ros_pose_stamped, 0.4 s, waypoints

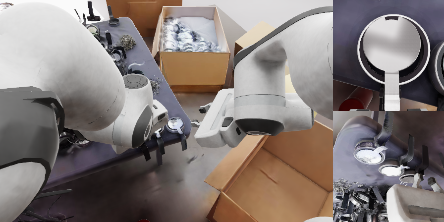R 421 -116 185, 37 73 -57, -89 46 0, 44. L 409 66 55, -1 3 -100, 64 -76 -2, 28. Camera 32 -32 696, 62 2 -78, 2 -100 -1
right_pose: {position: {x: 0.4209, y: -0.1164, z: 0.1854}, orientation: {x: -0.460, y: 0.758, z: 0.241, w: 0.393}}
right_gripper: {position: 0.0443}
left_pose: {position: {x: 0.4094, y: 0.0660, z: 0.0555}, orientation: {x: -0.939, y: -0.343, z: -0.002, w: 0.013}}
left_gripper: {position: 0.0283}

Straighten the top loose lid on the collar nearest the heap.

right_pose: {position: {x: 0.4210, y: -0.1166, z: 0.1854}, orientation: {x: -0.460, y: 0.758, z: 0.241, w: 0.393}}
right_gripper: {position: 0.0448}
left_pose: {position: {x: 0.4113, y: 0.0649, z: 0.0466}, orientation: {x: -0.940, y: -0.342, z: 0.000, w: 0.004}}
left_gripper: {position: 0.0300}
